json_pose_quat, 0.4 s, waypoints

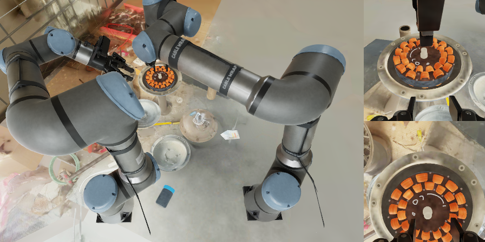R 481 115 303, 0 1 -100, 10 -99 -1, 47. L 471 243 281, 0 -79 -61, -100 -1 0, 45. Camera -181 44 973, 52 -2 -85, -1 -100 1
{"right": {"position": [0.481, 0.115, 0.303], "rotation": [0.003, -0.999, -0.052, 0.001], "gripper": 0.047}, "left": {"position": [0.471, 0.243, 0.281], "rotation": [0.312, 0.636, -0.633, 0.313], "gripper": 0.045}}

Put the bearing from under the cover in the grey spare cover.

{"right": {"position": [0.485, 0.025, 0.318], "rotation": [0.037, -0.969, 0.245, -0.005]}, "left": {"position": [0.470, 0.242, 0.281]}}
